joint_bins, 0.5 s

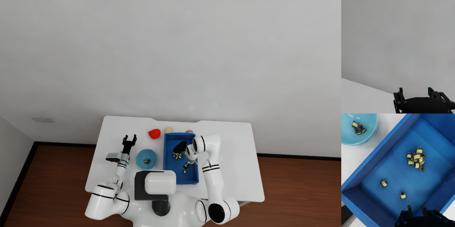R joints 109 93 -42 84 -4 13 -26, 313 -131 119, 4 1 -100, 74 -68 3, 26. L joints -14 -120 118 19 -33 60 -27, 473 277 153, 100 -7 -6, -4 -93 36, 62. Camera -112 -36 1417, 53 4 -84, 8 -100 1

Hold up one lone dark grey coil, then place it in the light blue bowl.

118 143 132 110 114 133 113 108 128 128 128 128 128 128 128 255
